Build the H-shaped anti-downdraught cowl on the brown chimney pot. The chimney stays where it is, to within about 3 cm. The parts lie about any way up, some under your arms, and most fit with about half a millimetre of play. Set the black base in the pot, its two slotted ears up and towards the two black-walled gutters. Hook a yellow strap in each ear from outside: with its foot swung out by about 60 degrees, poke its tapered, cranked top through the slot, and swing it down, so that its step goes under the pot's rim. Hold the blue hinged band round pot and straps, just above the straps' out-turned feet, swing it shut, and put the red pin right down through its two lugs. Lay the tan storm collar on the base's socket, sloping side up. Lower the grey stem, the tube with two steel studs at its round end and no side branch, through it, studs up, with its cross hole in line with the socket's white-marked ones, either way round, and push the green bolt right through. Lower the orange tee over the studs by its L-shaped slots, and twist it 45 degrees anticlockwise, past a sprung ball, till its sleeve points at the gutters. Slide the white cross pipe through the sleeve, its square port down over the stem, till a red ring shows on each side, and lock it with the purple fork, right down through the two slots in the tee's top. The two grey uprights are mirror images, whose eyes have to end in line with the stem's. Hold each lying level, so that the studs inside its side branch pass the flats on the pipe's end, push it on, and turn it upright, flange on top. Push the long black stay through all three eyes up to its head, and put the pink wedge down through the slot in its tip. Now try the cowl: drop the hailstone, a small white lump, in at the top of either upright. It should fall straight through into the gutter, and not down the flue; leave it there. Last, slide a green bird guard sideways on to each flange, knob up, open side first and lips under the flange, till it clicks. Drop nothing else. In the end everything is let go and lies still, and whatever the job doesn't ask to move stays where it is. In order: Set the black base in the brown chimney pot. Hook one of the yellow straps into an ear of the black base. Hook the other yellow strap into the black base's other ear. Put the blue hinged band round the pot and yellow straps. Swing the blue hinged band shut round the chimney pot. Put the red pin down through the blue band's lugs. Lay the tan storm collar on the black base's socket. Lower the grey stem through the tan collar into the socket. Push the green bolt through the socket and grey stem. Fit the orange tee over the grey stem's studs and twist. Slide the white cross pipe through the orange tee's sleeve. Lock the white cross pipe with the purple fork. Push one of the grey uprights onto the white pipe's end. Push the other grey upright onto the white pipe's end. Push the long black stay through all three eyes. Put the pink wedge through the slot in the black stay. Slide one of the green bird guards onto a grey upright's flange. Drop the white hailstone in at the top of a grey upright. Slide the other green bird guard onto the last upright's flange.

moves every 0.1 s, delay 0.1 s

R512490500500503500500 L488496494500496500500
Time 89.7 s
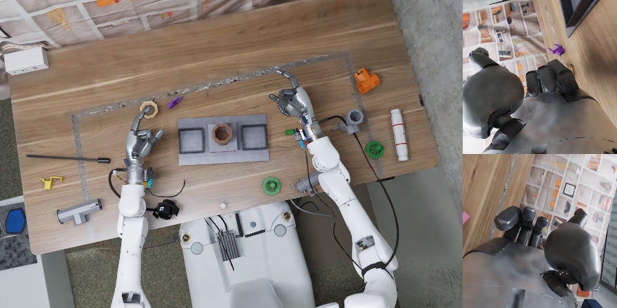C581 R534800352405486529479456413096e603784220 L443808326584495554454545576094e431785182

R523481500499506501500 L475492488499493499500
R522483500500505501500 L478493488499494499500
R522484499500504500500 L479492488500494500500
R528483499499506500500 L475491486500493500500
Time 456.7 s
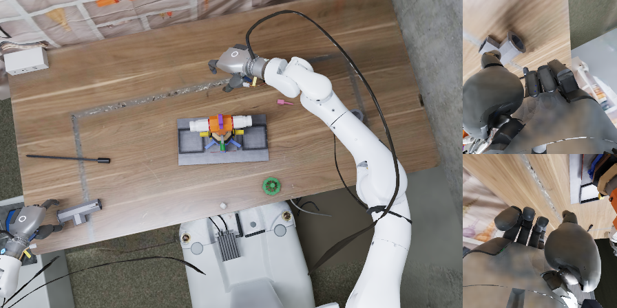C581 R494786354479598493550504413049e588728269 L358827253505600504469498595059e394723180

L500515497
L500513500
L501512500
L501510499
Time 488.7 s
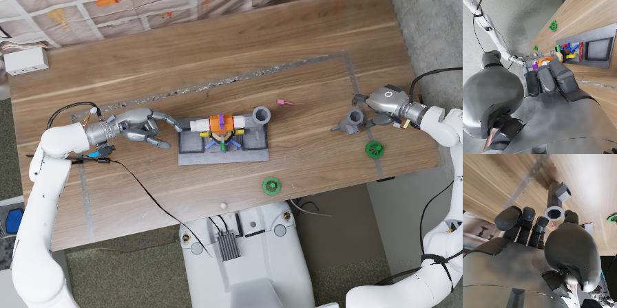C581 R605803332482598493533499405058e633742232 L462754302578527443532561572058e405709216

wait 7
R498508501501501500508
R497517501501501500508
R498515498
R498513498
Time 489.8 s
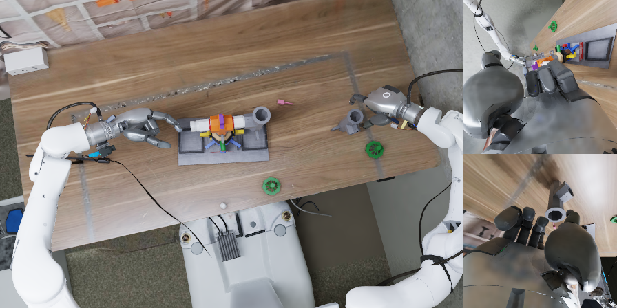C581 R604806333482598495532501405065e633743231 L462754302578527443532561572058e405709216

R499513499
R499512499
R499511499
R499509499
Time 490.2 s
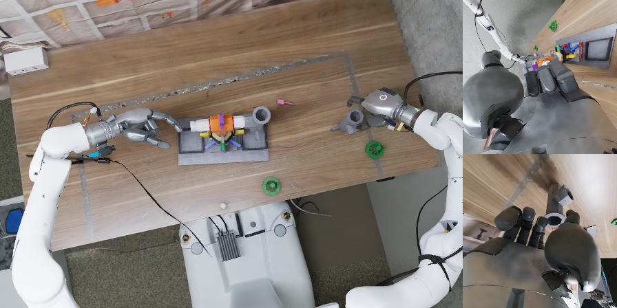C581 R604811332482598495532501405065e632745232 L462754302578527443532561572058e405709216

R499508499
R500507499e496508501
R500509499499500499490e496508501
R499507500500500500490
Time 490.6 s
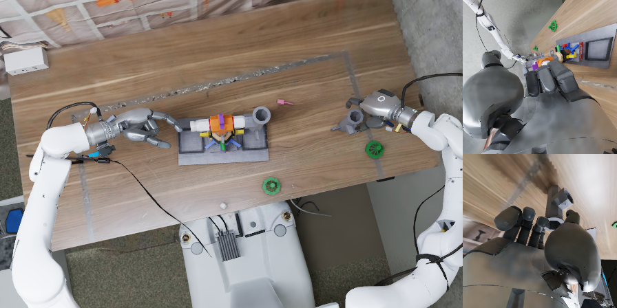C581 R604814332482598494532500405064e632747232 L462754302578527443532561572058e405709216

R499504501500500500495
R500502500
hold
hold
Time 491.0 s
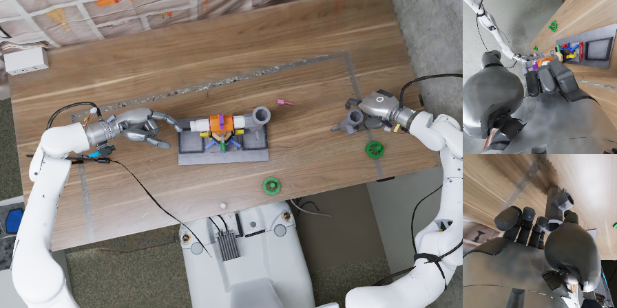C581 R603815332482598494532500405057e631748232 L462754302578527443532561572058e405709216

hold
R500501500500500500460
R500501500500500500460
R500501500500500500465
R500500500500500500465
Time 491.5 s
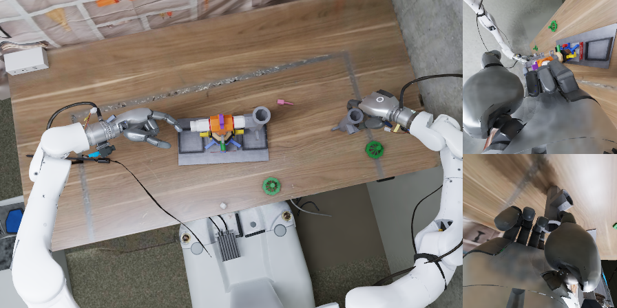C581 R603815332482598494532500405037e631748232 L462754302578527443532561572058e405709216

R500500500500500500465
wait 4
R500490500
R500479500
R501472501
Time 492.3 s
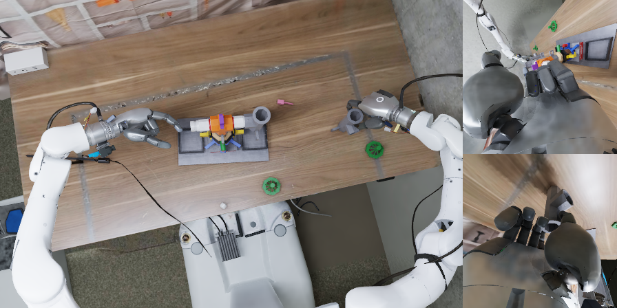C581 R603813332482598494532500405037e631747232 L462754302578527443532561572058e405709216

R502473501
R501485501
R501494501
hold
